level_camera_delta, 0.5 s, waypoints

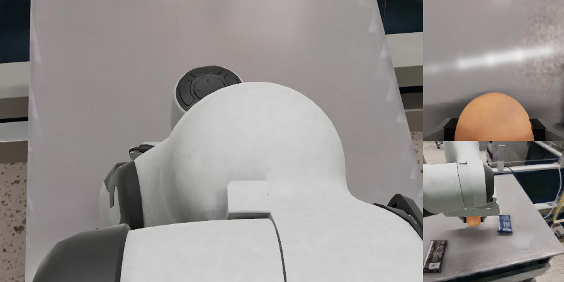R -1 847 308, 0 100 0, 100 0 -7, 55. Camera 908, 0 91 41, 100 0 0

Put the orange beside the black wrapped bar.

R486494416500501500495
